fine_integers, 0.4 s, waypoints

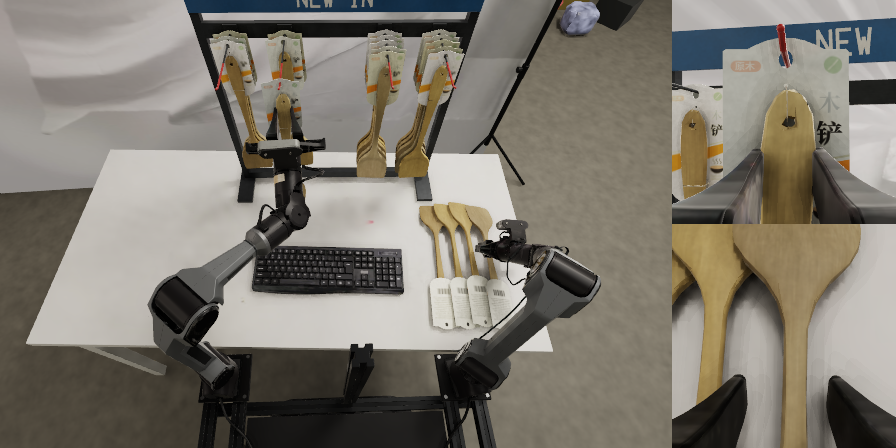R 360 -443 29, 54 19 -82, 2 -98 -21, 44. L 446 132 472, 93 8 37, 10 -100 -2, 27. Camera -146 24 1016, 51 0 -86, 0 -100 0
35952,-44344,2858,-28129,539,-8357,4442,44602,13166,47204,-17182,-585,-25202,2721

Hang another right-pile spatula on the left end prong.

35955,-44262,2877,-28094,523,-8352,3920,44833,13161,47224,-17196,-581,-25219,0
